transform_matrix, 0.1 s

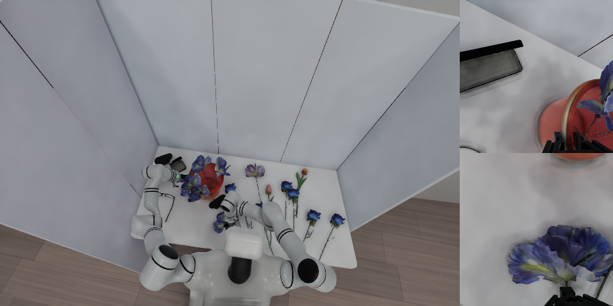R 270 24 16, -5 -4 -100, 64 -77 0, 1. L 473 270 157, 35 -31 -89, 16 -91 38, 21. Camera -92 32 1361, 53 2 -85, 5 -100 1
right matrix: 0.767 0.640 -0.051 0.270 0.638 -0.769 -0.043 0.024 -0.067 0.000 -0.998 0.016; gripper: 0.001
left matrix: 0.925 0.158 0.346 0.473 0.272 -0.911 -0.311 0.270 0.266 0.382 -0.885 0.157; gripper: 0.021

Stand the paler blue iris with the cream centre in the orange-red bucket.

right matrix: 0.769 0.638 -0.051 0.270 0.636 -0.770 -0.043 0.024 -0.067 0.001 -0.998 0.028; gripper: 0.000
left matrix: 0.925 0.159 0.346 0.473 0.272 -0.911 -0.310 0.270 0.266 0.381 -0.886 0.157; gripper: 0.000
